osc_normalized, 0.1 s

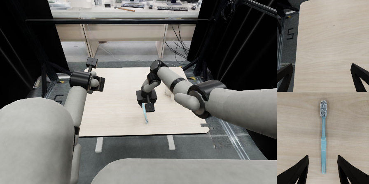R 542 20 72, 0 1 -100, -14 99 1, 44. L 582 301 202, 71 18 -68, 1 -97 -26, 89. Base. Camera 63 61 669, 70 0 -72, 1 -100 1

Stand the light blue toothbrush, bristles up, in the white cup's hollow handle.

[0.000, 0.005, -0.055, 0.000, 0.000, 0.000, 0.11, 0.006, -0.001, -0.011, 0.001, -0.004, -0.002, -0.99, 0.000, 0.000, 0.000]
